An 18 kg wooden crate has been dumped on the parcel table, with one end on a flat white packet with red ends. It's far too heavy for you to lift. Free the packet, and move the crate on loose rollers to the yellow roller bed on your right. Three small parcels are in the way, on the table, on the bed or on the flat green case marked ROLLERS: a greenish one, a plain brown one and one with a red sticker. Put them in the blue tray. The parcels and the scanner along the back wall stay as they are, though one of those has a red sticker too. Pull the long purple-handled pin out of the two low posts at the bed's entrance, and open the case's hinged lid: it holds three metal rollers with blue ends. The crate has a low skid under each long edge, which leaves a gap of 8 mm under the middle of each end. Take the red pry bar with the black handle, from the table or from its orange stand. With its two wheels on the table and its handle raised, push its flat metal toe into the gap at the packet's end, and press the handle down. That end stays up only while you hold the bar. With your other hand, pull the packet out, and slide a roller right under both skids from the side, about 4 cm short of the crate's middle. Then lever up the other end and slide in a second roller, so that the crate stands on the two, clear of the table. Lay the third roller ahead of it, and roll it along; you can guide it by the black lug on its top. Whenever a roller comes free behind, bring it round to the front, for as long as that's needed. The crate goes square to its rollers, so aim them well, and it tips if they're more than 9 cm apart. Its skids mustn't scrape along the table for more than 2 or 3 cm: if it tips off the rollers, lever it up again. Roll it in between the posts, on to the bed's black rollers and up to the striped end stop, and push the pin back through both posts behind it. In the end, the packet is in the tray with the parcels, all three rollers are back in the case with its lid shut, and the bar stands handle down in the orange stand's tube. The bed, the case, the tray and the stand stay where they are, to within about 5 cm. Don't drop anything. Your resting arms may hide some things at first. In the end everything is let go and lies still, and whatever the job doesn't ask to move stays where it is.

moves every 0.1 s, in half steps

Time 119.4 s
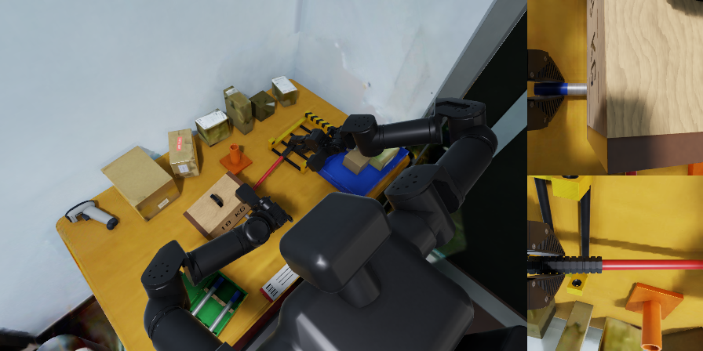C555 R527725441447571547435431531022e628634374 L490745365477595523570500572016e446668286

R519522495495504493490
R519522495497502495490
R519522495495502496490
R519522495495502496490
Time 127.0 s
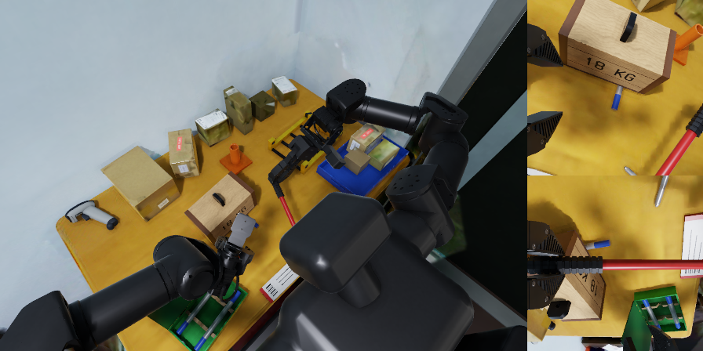C555 R505701380441574468441433456022e615644381 L478708329496585552588527461055e419619245

R452502441497484500490 L501494493509536505500
R454502440496484499490e450552511 L501494493509534505500
R452502441494484501490e445552507 L502494491509534505500
R450498441493484502490 L501494493511536506500
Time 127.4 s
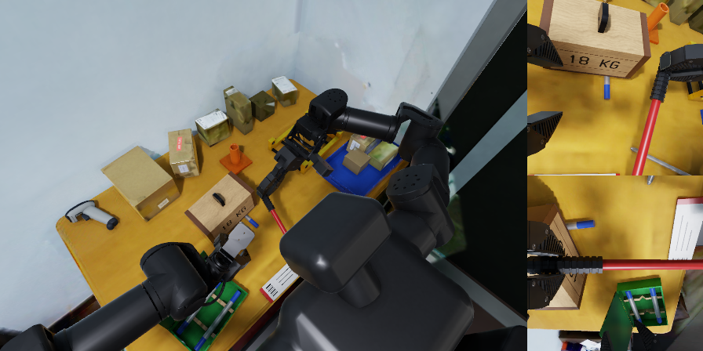C555 R496703368446573459445432451022e605654384 L478706329508581558573535441055e418622235

R453500444496484499490 L502496491508536506500
R452502441496484499490 L502496488506534505500
R452502441496484502490 L501494493509534505500e505530443
R454502442497484500490 L502496491509534505500e507532444
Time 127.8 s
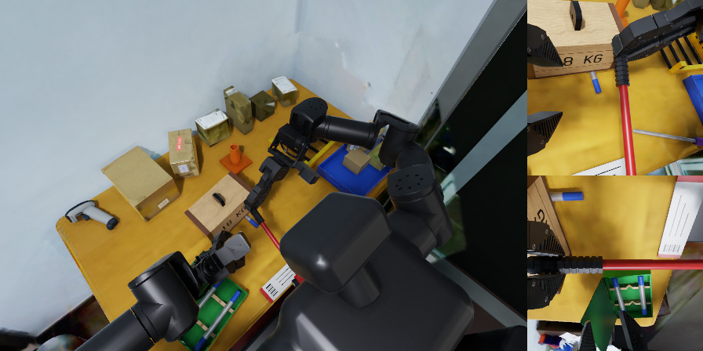C555 R487704356451573452451432446022e593660385 L478704328520577560552544427055e419626224

R456504444496484499490 L504500488507534503500
R456502444496486499490 L502500491507534503500
R472500467498492499490 L495502496504518501500
R477498474497492500490 L493500497504518501500
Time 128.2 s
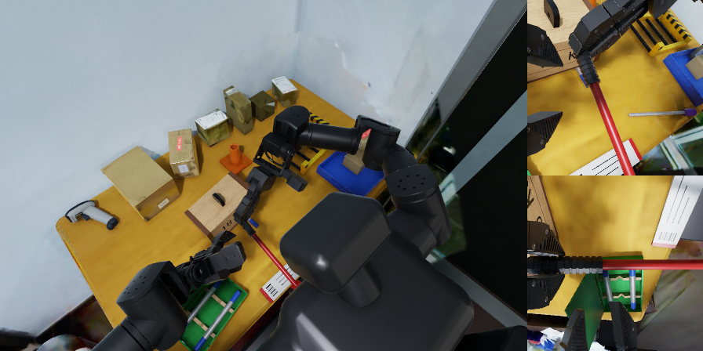C555 R479705347456572447455431444022e583663385 L479703327532575559534549420055e420630217

R477500474497492500490 L498496496506530505500
R485500477497494500490 L491500498505518504500
R495498493 L493500499506520502500
L495496496507530503500
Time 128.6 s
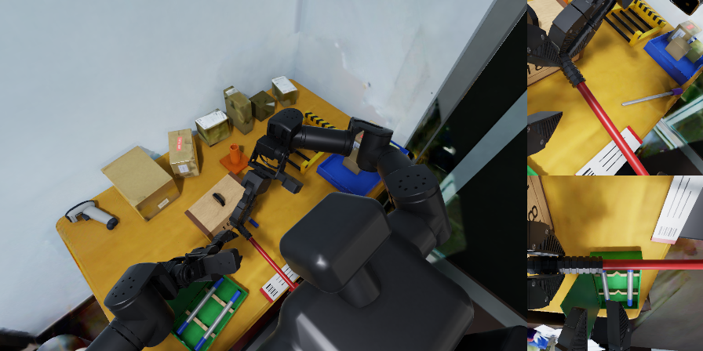C555 R477706344458572445456430443022e579664384 L479701326541572555516554418055e421630216

L491500498508532506500
L496500499509534508500
L496500502511534506500e493508528
L495500506511534506500e491508534
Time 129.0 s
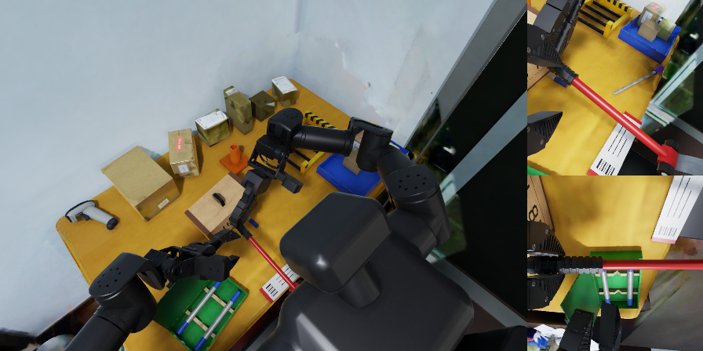C555 R477705344458572444456430443022e579664384 L479700326551570549491561421055e419630221

L494502511509534508500
L496502512511534509500
L496502512512534507500
L496502515512532507500
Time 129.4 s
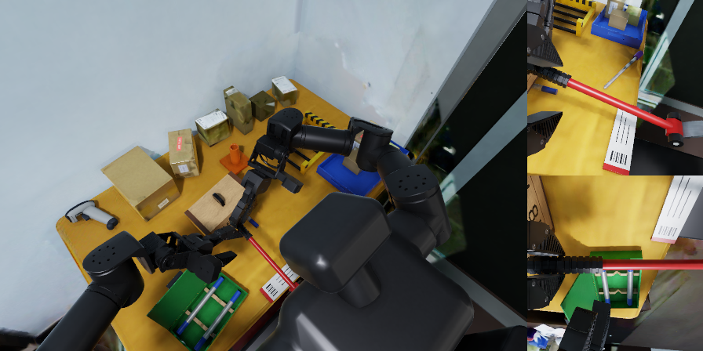C555 R477705344458572444456430443022e578664384 L480700327559570540467566433055e418629231

L495502516511532509500
L497500516512534507500
L496500512507518503500e501510531
L495502509506518505500e501512531
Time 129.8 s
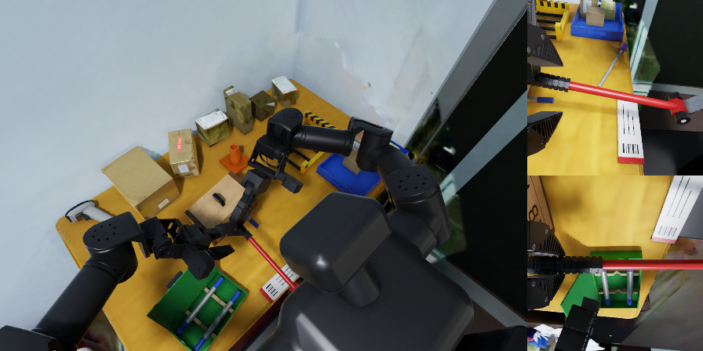C555 R477705344458572444456430443022e578664384 L479699330563570532451569446055e418629241

L500502510512530507500
L500500513507518503500
L497500510503512503500
L498502506506518505500
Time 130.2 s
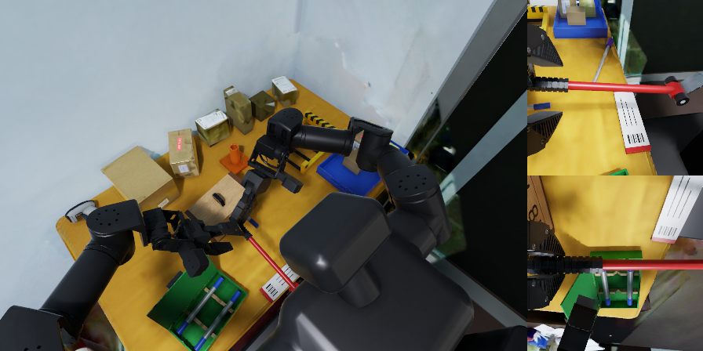C555 R477705344458572444456430443022e578664384 L480699331565571526441569459055e418630248

L499500507506510502500
hold
hold
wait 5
L508508506
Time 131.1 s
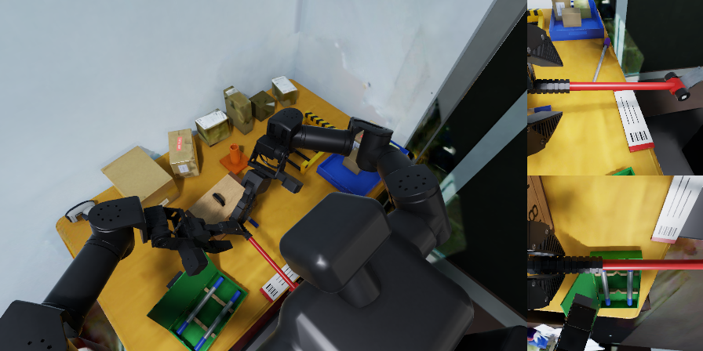C555 R477705344458572444456430443022e578664384 L480700332566571526440570461055e419630251

L516516515497498500500
L523522519
L522522515
L515518510
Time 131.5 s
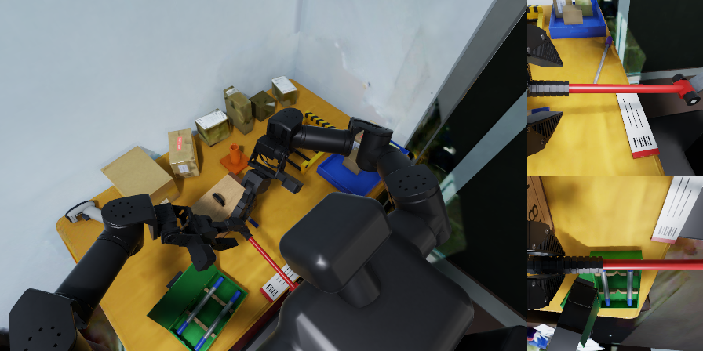C555 R477705344458572444456430443022e578664384 L483703335565571525440569460055e419631254

L511514509
L510514510
L509512508
L508510506
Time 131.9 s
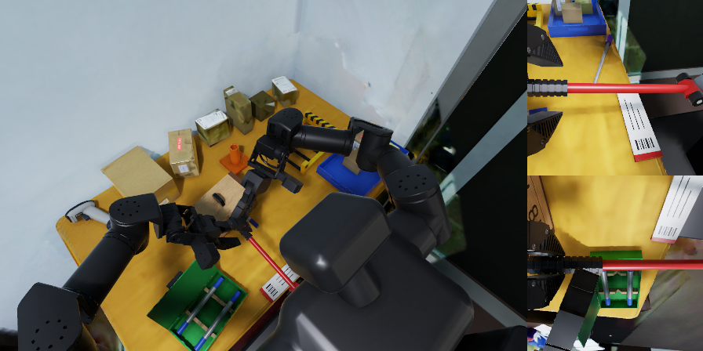C555 R477705344458572444456430443022e578664384 L485706337565571525440569460055e420633257

L506506505
L506506505
L507508508
L508508506
